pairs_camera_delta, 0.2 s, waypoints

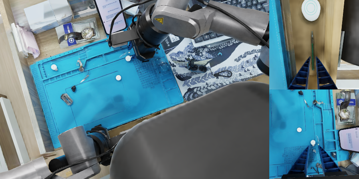R -7 -120 868, -36 28 89, -31 -94 17, 28. L -87 182 910, 18 7 98, 37 92 -14, 15. Camera 884, 0 -18 -98

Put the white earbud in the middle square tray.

R: position x=-8 y=+8 z=+21 rotation rx=-0.2 ry=+0.0 rz=+0.0 grip=+1 | L: position x=-7 y=-4 z=-39 rotation rx=+0.0 ry=+0.2 rz=-0.2 grip=-3
